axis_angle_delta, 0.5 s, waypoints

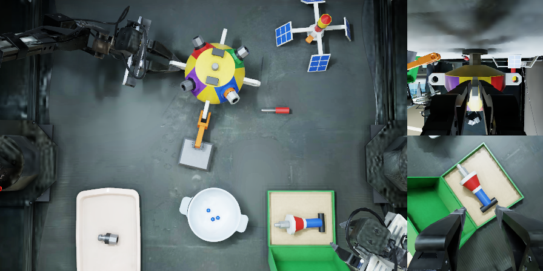R -146 -263 139, 19 50 -85, 82 -55 -14, 36. L 226 78 63, -22 -93 -29, 97 -23 0, 8. Camera -2 2 907, 8 1 -100, 0 -100 -1

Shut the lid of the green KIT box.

right position: -8.0 3.0 5.0; rotation: -0.23 0.23 -0.95 37.1; gripper: 4.1
left position: -0.1 -0.1 0.0; rotation: -0.27 -0.96 -0.12 0.2; gripper: 0.0
